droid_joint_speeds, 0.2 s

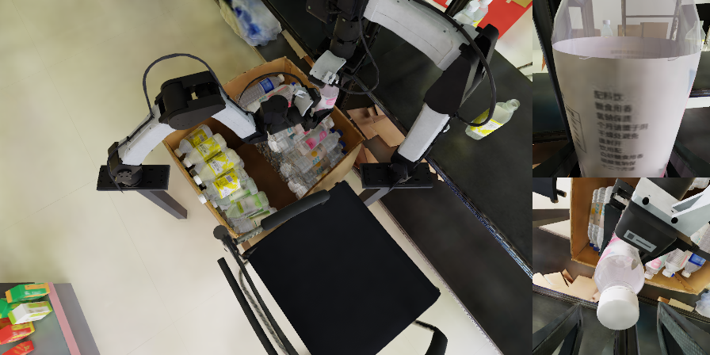R joints 46 99 101 -93 0 -99, 208 -183 202, -2 -1 -100, 57 82 -2, 61. L joints -72 140 75 63 -8 -1, 207 -183 75, 42 -90 -4, -90 -43 2, 55. Camera -291 2 829, 33 -1 -94, -1 -100 0

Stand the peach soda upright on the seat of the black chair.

[0.00, 0.00, 0.00, -0.01, 0.00, 0.00, 0.46, 0.00, 0.00, 0.00, 0.00, 0.00, 0.00, 0.47]
